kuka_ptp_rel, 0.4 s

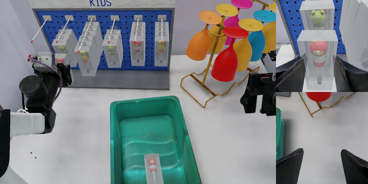R joints -4 49 61 -45 -8 -4, 257 -298 274, 84 8 -53, 9 -100 -1, 65. L joints 4 93 37 65 5 0, 463 312 214, 99 -4 13, -4 -100 -2, 48. Camera -122 -4 751, 65 5 -76, 2 -100 -4

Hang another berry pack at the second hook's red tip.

R: GRIP(66.1)
L: PTP_REL {A1 0.12, A2 -0.10, A3 0.14, A4 0.03, A5 0.22, A6 0.09}
L: GRIP(34.8)
